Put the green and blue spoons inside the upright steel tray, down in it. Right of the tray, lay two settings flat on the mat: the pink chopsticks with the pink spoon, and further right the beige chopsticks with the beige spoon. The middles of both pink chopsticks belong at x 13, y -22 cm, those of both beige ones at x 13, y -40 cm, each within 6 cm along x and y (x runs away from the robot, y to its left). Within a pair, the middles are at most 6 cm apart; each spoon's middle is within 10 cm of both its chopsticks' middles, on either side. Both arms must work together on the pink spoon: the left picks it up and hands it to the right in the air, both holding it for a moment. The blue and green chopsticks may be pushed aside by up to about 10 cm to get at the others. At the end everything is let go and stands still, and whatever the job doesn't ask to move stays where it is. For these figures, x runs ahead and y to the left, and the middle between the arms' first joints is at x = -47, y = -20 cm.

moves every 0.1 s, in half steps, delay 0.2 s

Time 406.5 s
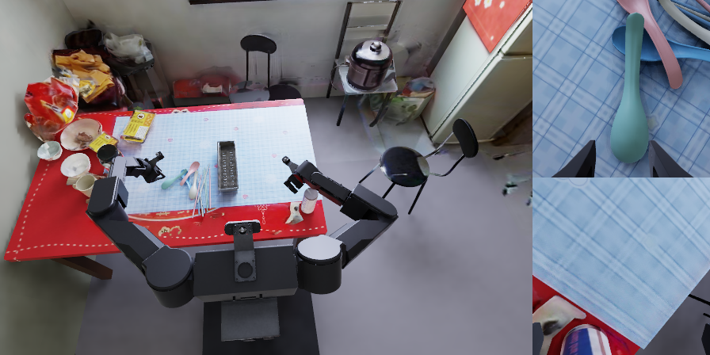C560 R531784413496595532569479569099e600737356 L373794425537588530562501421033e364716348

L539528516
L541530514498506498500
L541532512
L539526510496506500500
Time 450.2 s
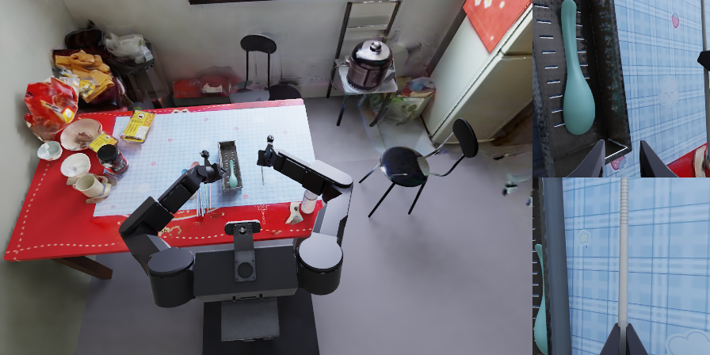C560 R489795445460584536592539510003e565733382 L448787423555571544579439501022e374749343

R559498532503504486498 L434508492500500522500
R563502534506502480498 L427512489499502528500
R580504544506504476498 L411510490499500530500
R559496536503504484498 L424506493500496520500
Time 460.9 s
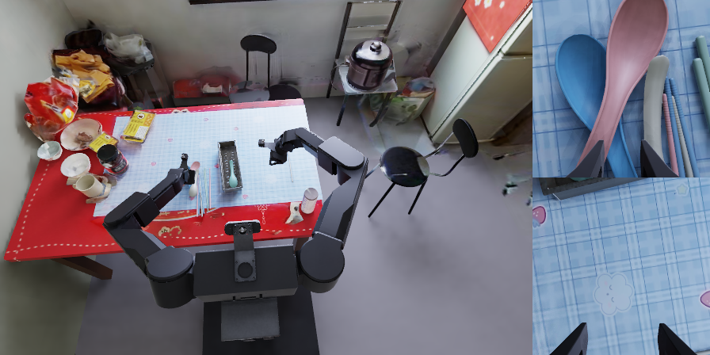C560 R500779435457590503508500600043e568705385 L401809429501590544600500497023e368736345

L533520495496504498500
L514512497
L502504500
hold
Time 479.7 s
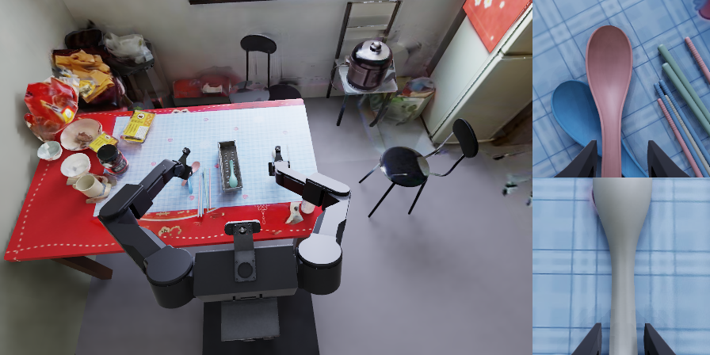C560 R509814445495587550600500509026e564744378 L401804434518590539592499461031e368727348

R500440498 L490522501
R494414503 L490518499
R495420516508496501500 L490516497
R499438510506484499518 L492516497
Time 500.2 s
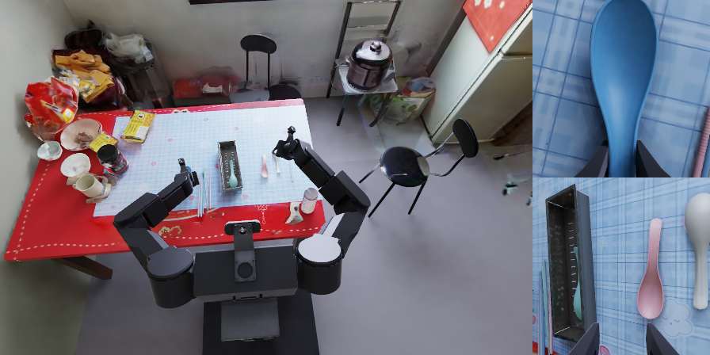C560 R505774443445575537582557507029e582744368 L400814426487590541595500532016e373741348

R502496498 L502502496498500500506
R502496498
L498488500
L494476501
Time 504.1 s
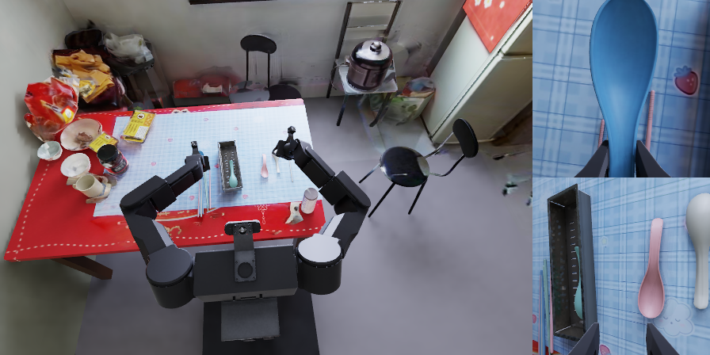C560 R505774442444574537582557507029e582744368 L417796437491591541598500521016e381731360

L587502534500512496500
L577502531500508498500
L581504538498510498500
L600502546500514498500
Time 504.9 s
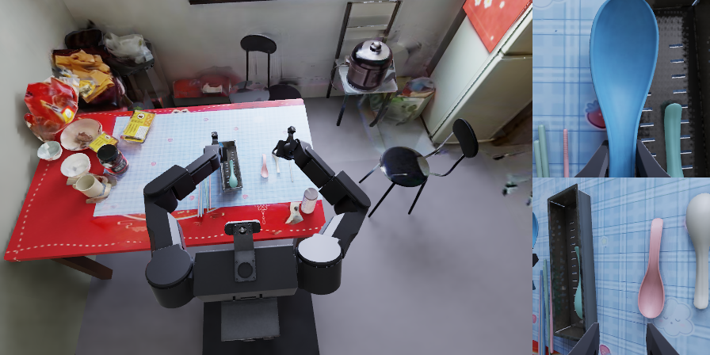C560 R505774442444574537582557507029e582744368 L437796451497591542600499509016e399730371

L558542507498506498500
L534550501
L529554493
L537552487494502497500
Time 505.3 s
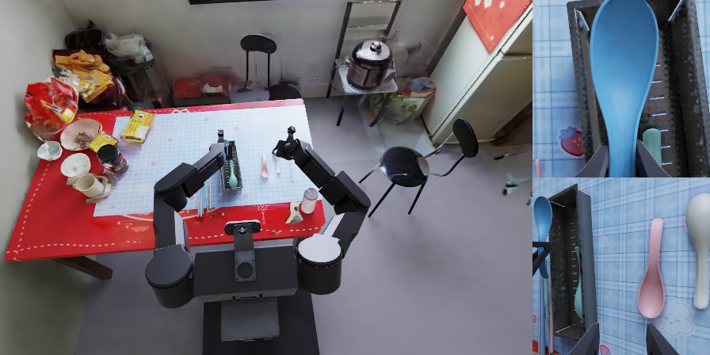C560 R505774442444574537582557507029e582744368 L442800456497590544600500506016e407731374

L545538492496504496500
L543536494
L541534490
L537530489
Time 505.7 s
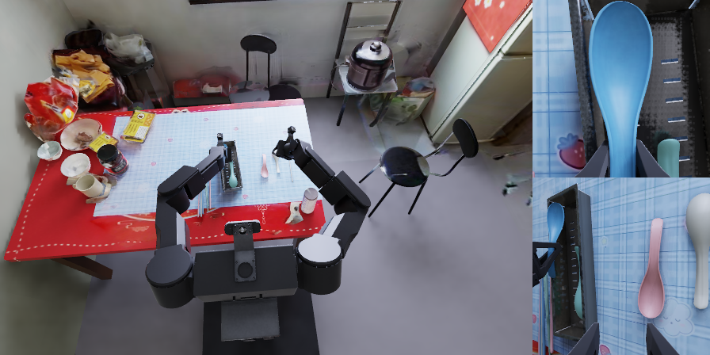C560 R505774442444574537582557507029e582744368 L440806456497590543600500507016e408734374

L535530491
L535532491
L533534489
L533534487
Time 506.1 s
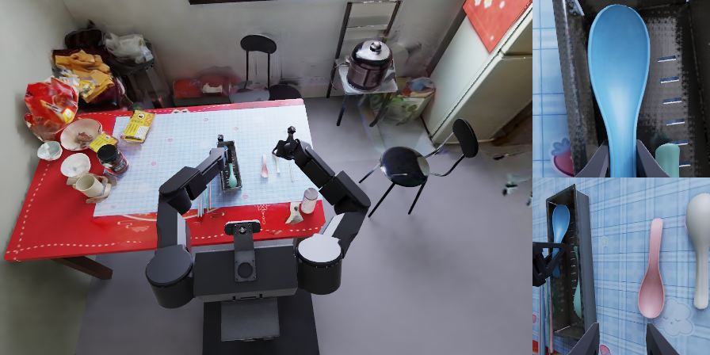C560 R505774442444574537582557507029e582744368 L440809456497590543600500506016e409735373

L533530487
L533528487
L534526485
L534526485
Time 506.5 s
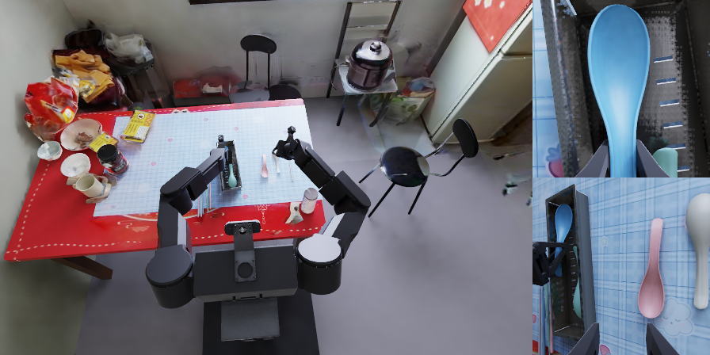C560 R505774442444574537582557507029e582744368 L441810457498590544600500505015e410736373

L534526485
L534526485
L529518489
L518506496
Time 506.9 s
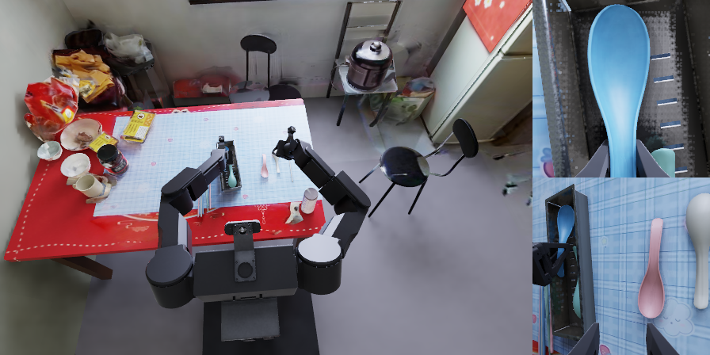C560 R505774442444574537582557507029e582744368 L442812456498590543600500505015e411737373

L514500499
L512496501
L512498501
L508496501
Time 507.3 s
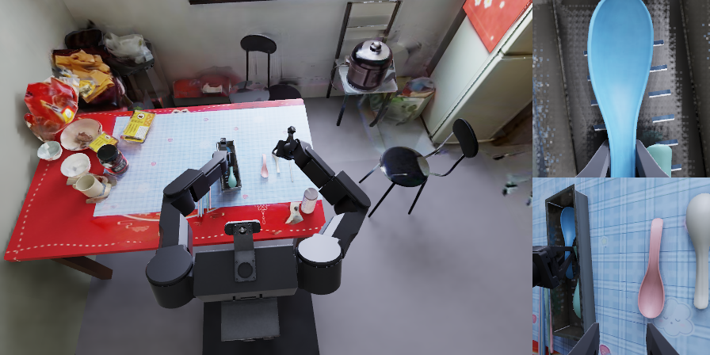C560 R505774442444574537582557507029e582744368 L443814455498591542600500505015e412738373

L502496502
L500496502
L500496502
hold
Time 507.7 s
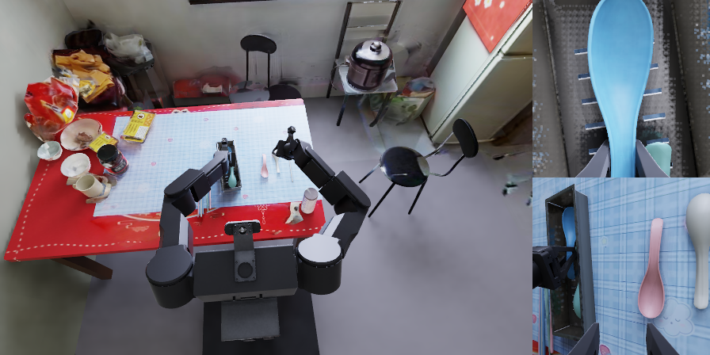C560 R505774442444574537582557507029e582744368 L445814455499591542600499505015e413738373

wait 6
L498498502500500500514
L498500502500500500511
L498500500500500500505
hold
hold
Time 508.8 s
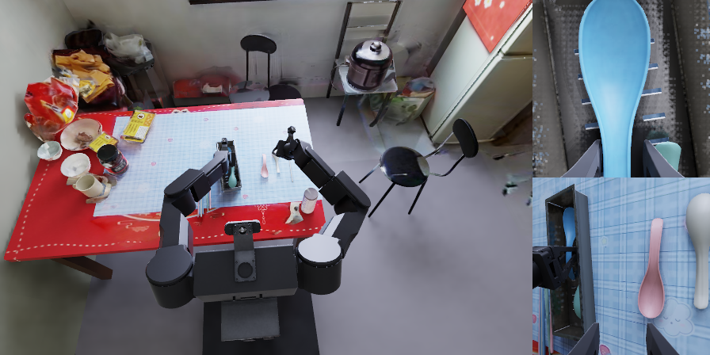C560 R505774442444574537582557507029e582744368 L445814455499591542600499505026e413738373

hold
L492494503
L487486505
L482466502
L476448502
L479422506
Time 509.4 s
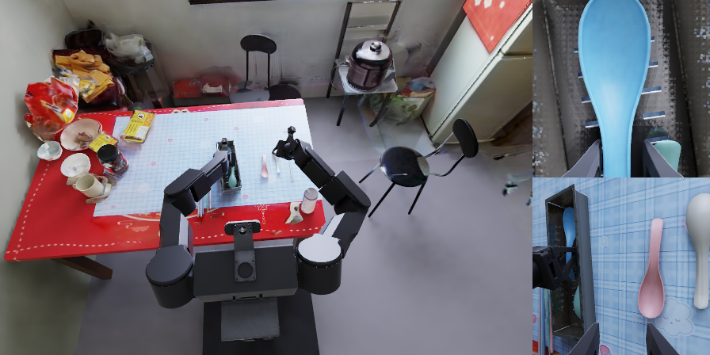C560 R505774442444574537582557507029e582744368 L445813454499591541600499505026e413737374

L457414508504496502500
L450438479504496502495
L455460450504498502495
L462476438500502502492
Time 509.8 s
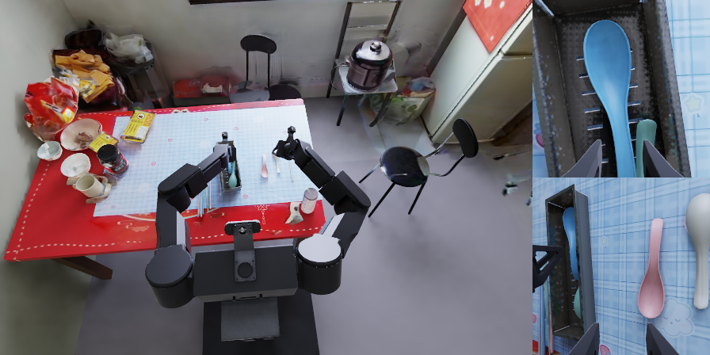C560 R505774442444574537582557507029e582744368 L447800454500591541600498504024e408732374

L464494432500502502492
L463506426500500502493
L456516415
L459512442
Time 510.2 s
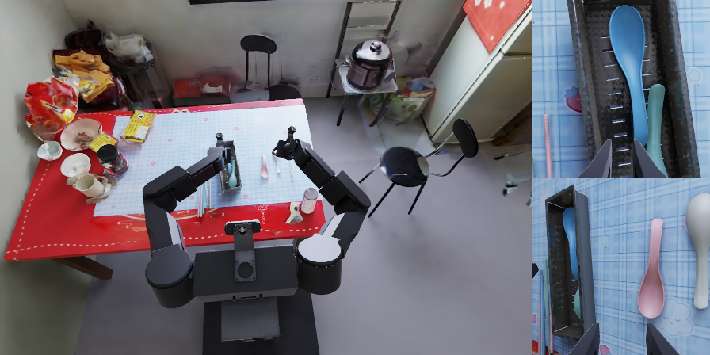C560 R505774442444574537582557507029e582744368 L443793444500590543600498505012e396730370

L459508442
L458506432
L452514417
L457516440498498504500
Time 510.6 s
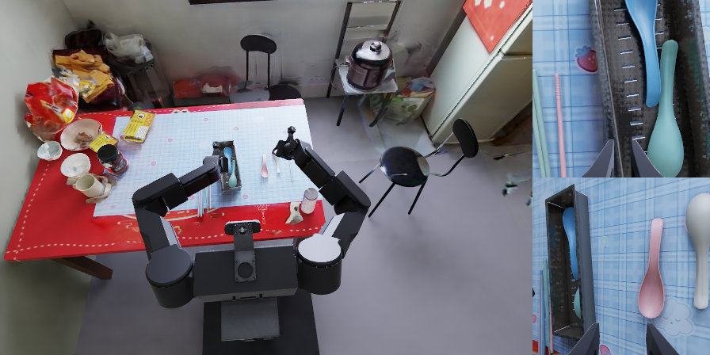C560 R505774442444574537582557507029e582744368 L440793433500591542600497505011e388732364

L464512438
L460508430
L450512415
L456514438498498504500
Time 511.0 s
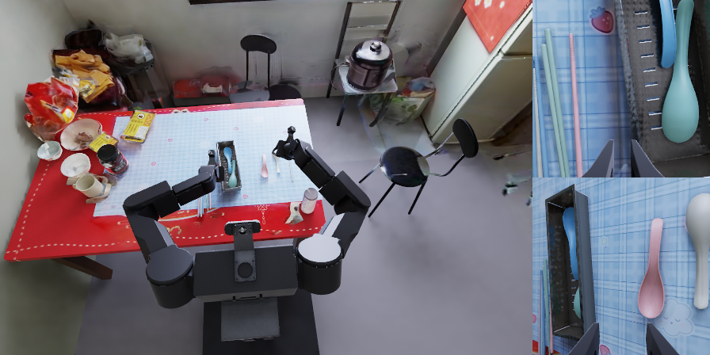C560 R505774442444574537582557507029e582744368 L437794422500590543600497505011e381734359

L466510439
L462508430
L452510413496498504500
L458512436495498506500
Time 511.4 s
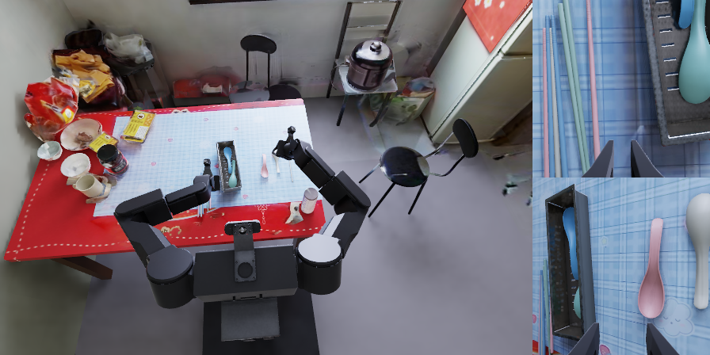C560 R505774442444574537581557507029e582744368 L433794411500590543600497506011e375735353

L466508439
L463506428500498504500
L452512409
L462512432
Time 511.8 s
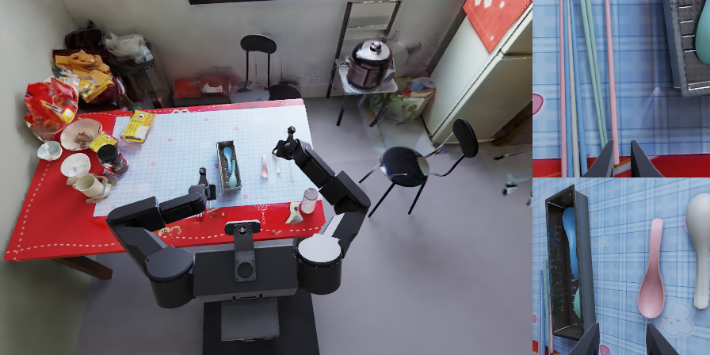C560 R505774442444574537581557507029e582744368 L429795400499590543600498507011e369736347

L466508437
L462504430500498504500
L452510409496496504500
L464508432
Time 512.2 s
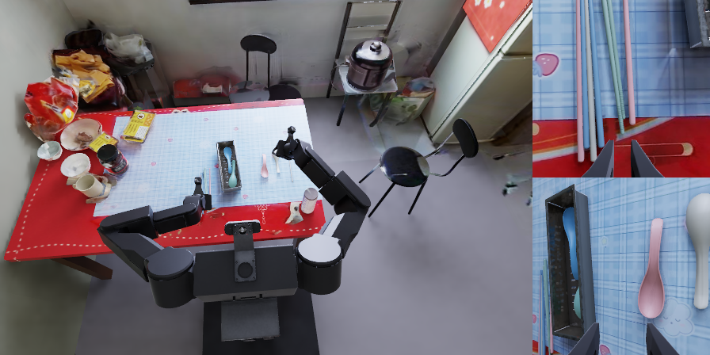C560 R505774442444574537581557507029e582744368 L426795388499590544600498507011e365737340

L470528457
L468544475
L461548470493494505500
L457538492495492506500
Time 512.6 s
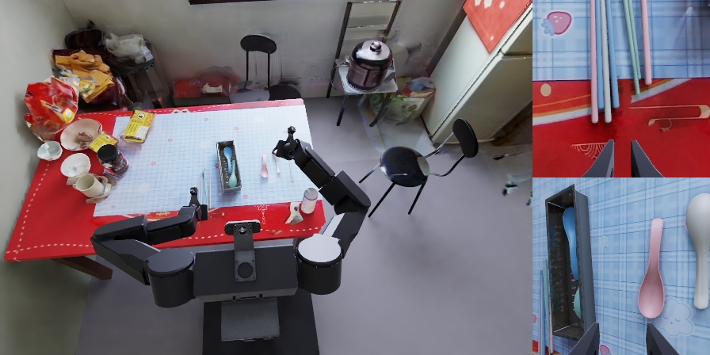C560 R505774442444574537581557507029e582744368 L424799378500590543600497506011e361738333

L463530509499494506500e492508477
L461530510499492506500
L472532501498494504500
L478524502498496504500
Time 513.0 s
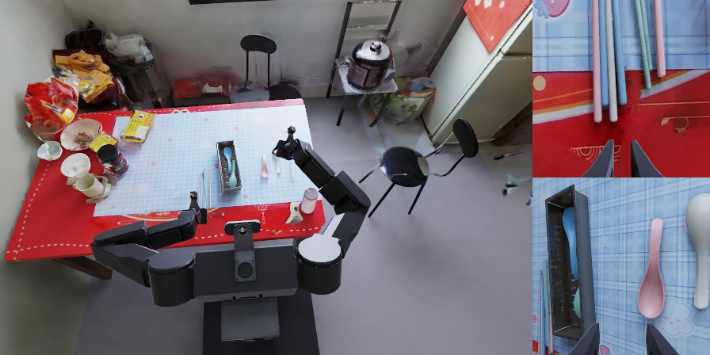C560 R505774442444574537581557507029e582744368 L421805378499590543600497507011e361742329

L484514500
L484514500
L484516500
L484520500
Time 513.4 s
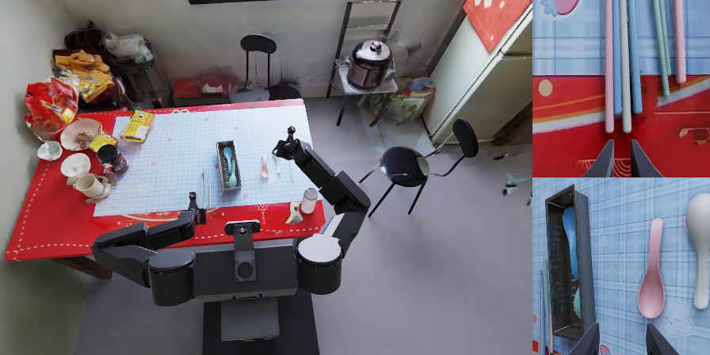C560 R505774442444574537581557507029e582744368 L419808379498590543600499508011e361743327

L486520501
L490516499
L494510497
L496506496
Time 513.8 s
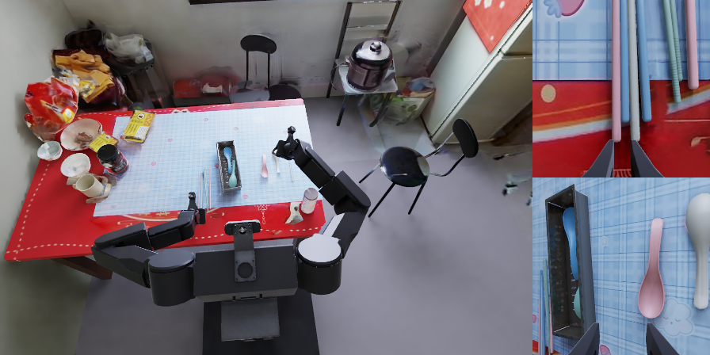C560 R505774442444574537581557507029e582744368 L418810380497590543600500509011e361744327

L498506496
L498506496
L498506496
L498506496
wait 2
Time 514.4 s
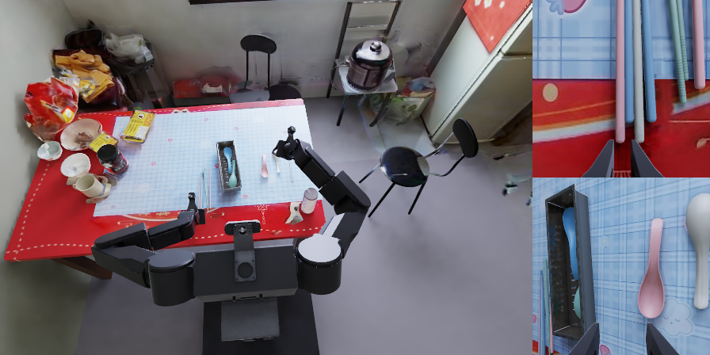C560 R505774442444574537581557508029e582744368 L417811380496590543600500509011e361744327

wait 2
L500502502
L502506504
L502508504
L504508504
L506508505
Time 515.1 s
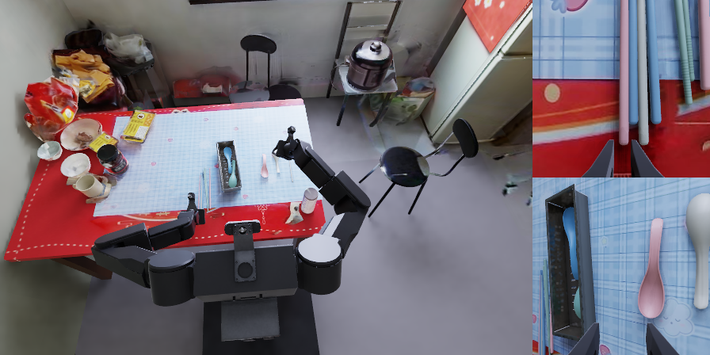C560 R505774442444574537581557508029e582744368 L416812380496590542600500510011e361744327

L507506507
L508506505
L508508505
L506508505
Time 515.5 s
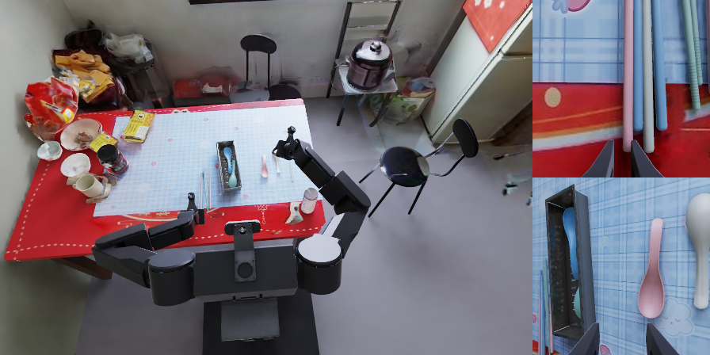C560 R505774442444574537581557508029e582744368 L416813381495591542600501510011e361745327

L506508505
L508504505
L506504503
L506504501
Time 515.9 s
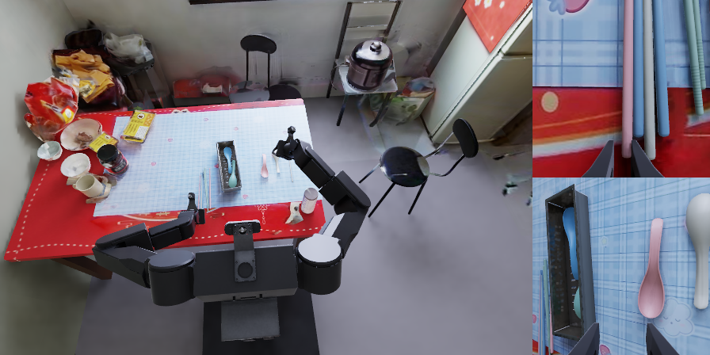C560 R505774442444574537581557508029e582744368 L416814381495590542600501510011e361745327

L506504501
L506504501
L506504501
L506502501
L504502500
L506504501
L504504500
L504502500
L504504500
L504504500
L504504500
L504502500
L504504500498500500490
L504504500498500500490
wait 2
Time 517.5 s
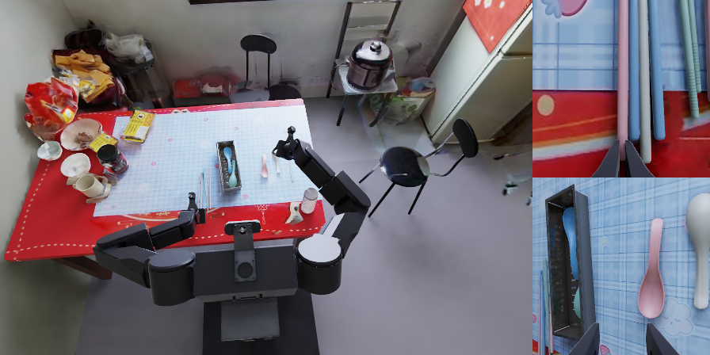C560 R505774442444574537581557508029e582744368 L416814382496590543600500510003e361745327

hold
L494494501
L486488503
L482476502
L478466500
L482438498
L482410500
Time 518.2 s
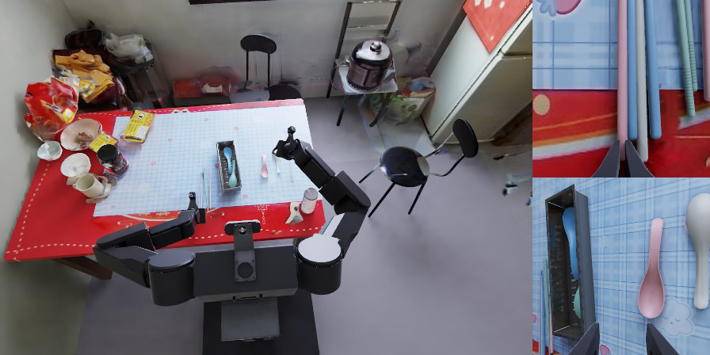C560 R505774442444574537581557508029e582744368 L417814382497591541600499509003e361744327

L478396502506502503498
L472402493504500504498
L473440489
L479470492
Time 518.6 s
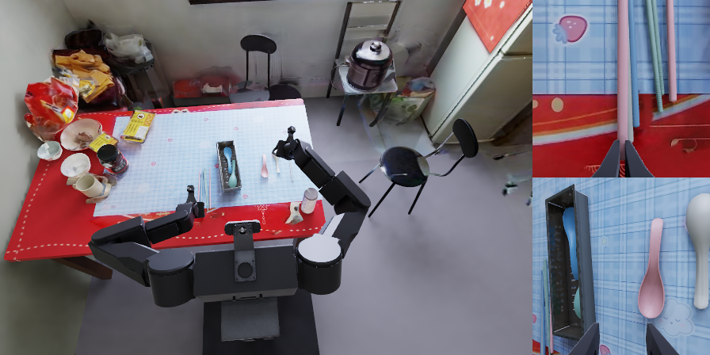C560 R505774442444574537581557508029e582744368 L418800383499592540600497509003e360739330

L473492487
L473492487
L473492487
L473492487
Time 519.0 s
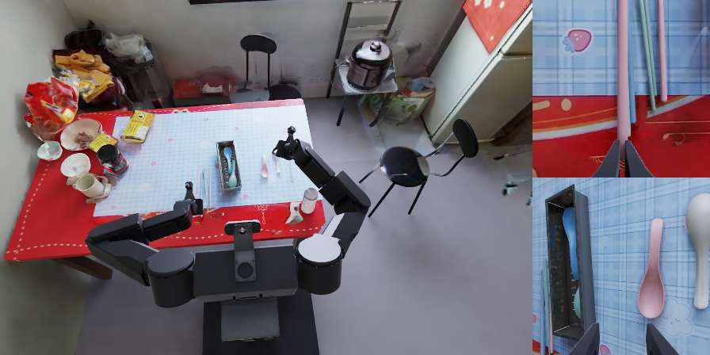C560 R505774442444574537581557508029e582744368 L418795384499591542600497508003e358735331

L479494492
L490496497
L494498497
L496498498
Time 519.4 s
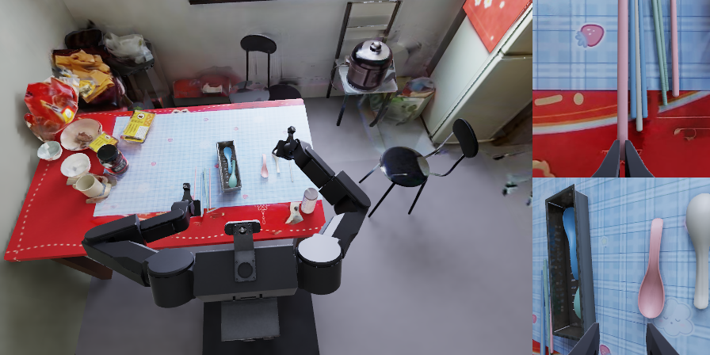C560 R505774442444574537581557508029e582744368 L416795382497591541600499509003e357734329

L496498500
hold
hold
hold
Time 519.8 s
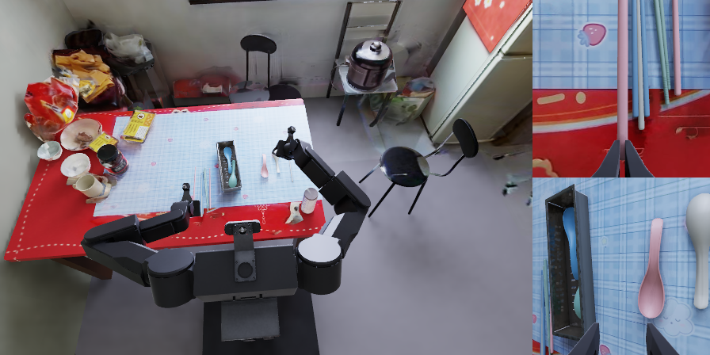C560 R505774442444574537581557508029e582744368 L415794382497591541600499509003e357733330

L525502514
L552502529
L582500544
L585502540503508494498
L577504537502506496498
L573504539
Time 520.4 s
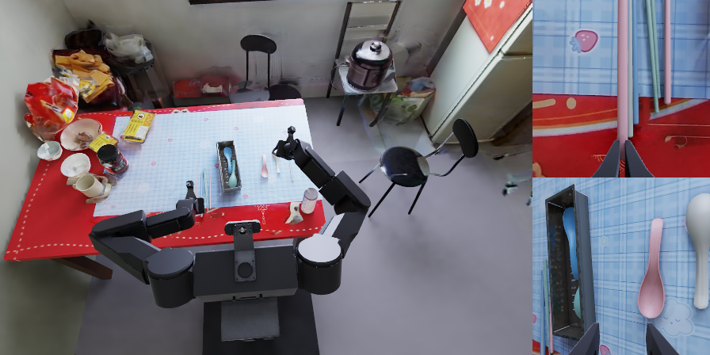C560 R505774442444574537581557508029e582744368 L420794385495591541599501511003e362735337

L600502550502506496498
L581500538503508494498
L571502535500506496498
L575502539
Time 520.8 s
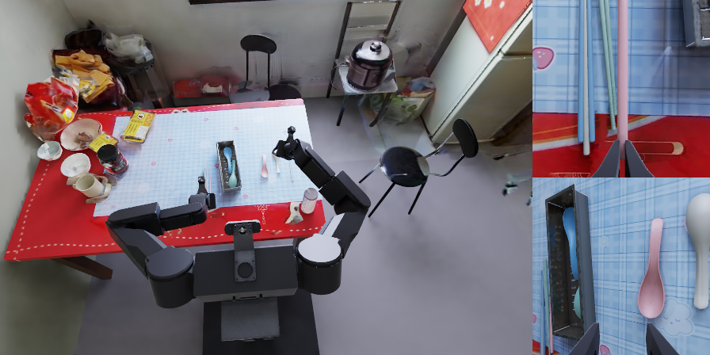C560 R505774442444574537581557508029e582744368 L431795391495591541599501510003e371738347

L602498548502504496498
L579498534502504496498
L571502531
L577502537
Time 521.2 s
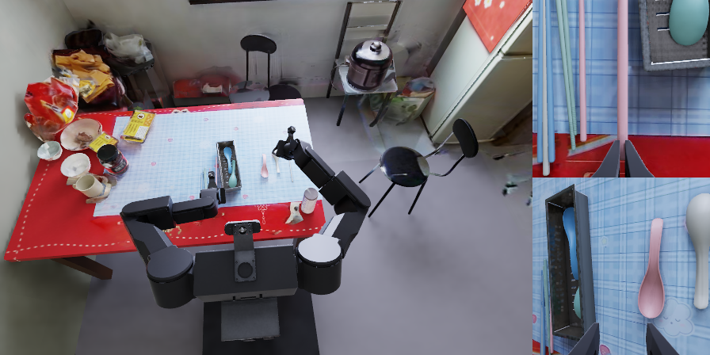C560 R505774442444574537581557508029e582744368 L441795397496591541599500510003e380740355

L602498546502506498498e590520551
L582496530500506496498e567518534
L574506525
L579500538
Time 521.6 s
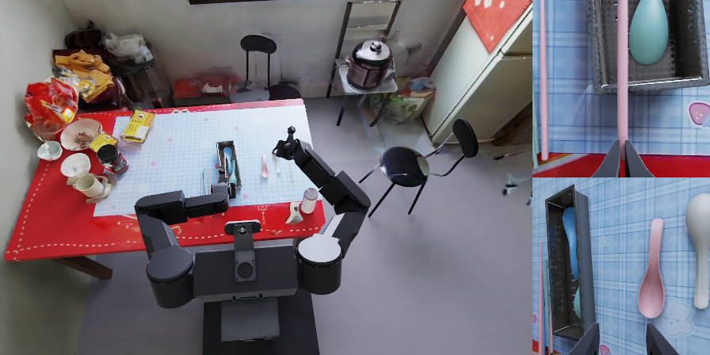C560 R505774442444574537581557508029e582744368 L450795403495591542599501510003e390741362

L605498542
L584492530502504496498
L573490533
L581494536
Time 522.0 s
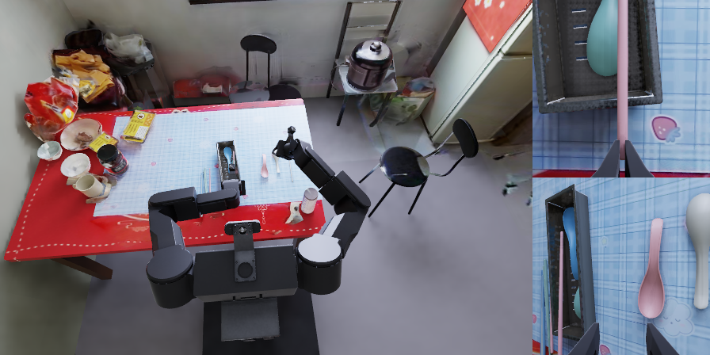C560 R505774442444574537581557508029e582744368 L461797408495591540599501510003e400743367

L603492542
L584488528502504496498
L574500529
L579514534e574526505
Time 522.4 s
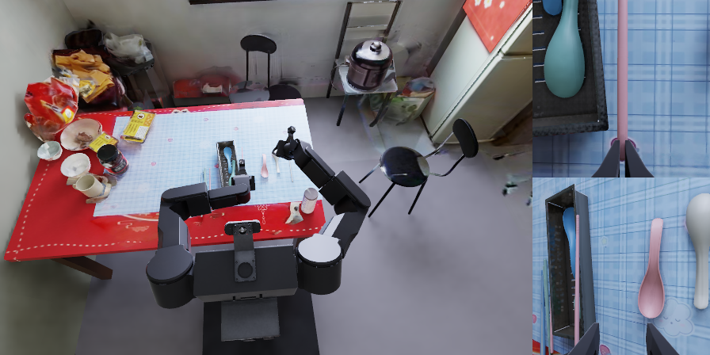C560 R505774442444574537581557508029e582744368 L471798414494591541599502510003e411743370

L586514526499502494498e578528501
L566536504495500491498
L536552497
L529540495
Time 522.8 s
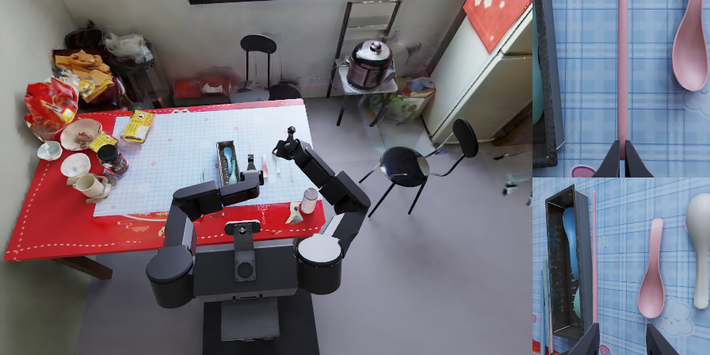C560 R505774442444574537581557508029e582744368 L479799421495590543600501509003e420746372

L535526493
L543518496501504494498
L541520494499502494498
L541522490499502494498
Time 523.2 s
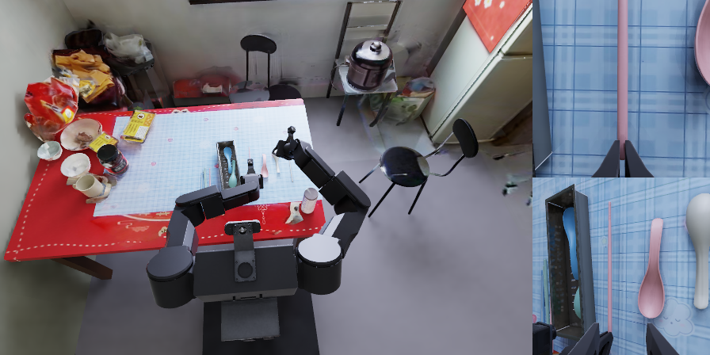C560 R505774442444574537581557508029e582744368 L478808421494591542599502511003e421751369

L541514494499502494498
L541508496499502494498
L538504498501502494498
L539506494499504494498
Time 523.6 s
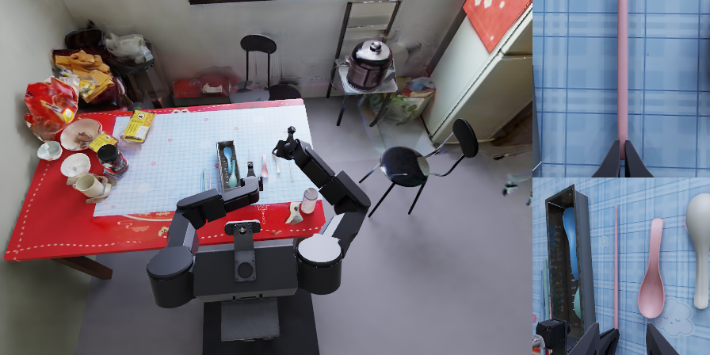C560 R505774442444574537581557508029e582744368 L477813421494591541599502511003e421754367

L537510493499504494498
L535506495
L533506491
L531506491
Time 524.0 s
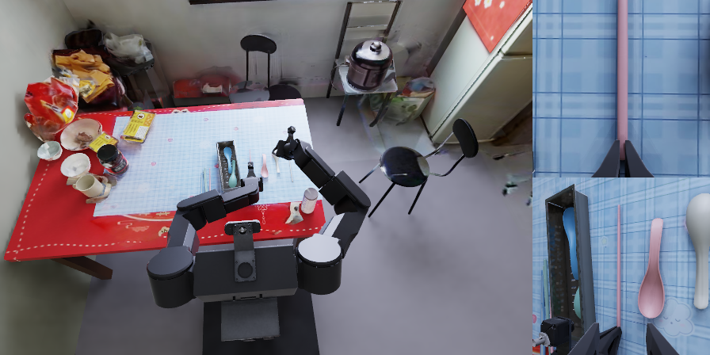C560 R505774442444574537581557508029e582744368 L478814421495590542600501510003e421755366

L533506491
L531506491
L531506491
L533506491
L533506491
L533506491
L531506491
L531506491
L533506491
L531506491
L531506491
L531506491496500496520
L531506491496500496520
L533506491496502496515
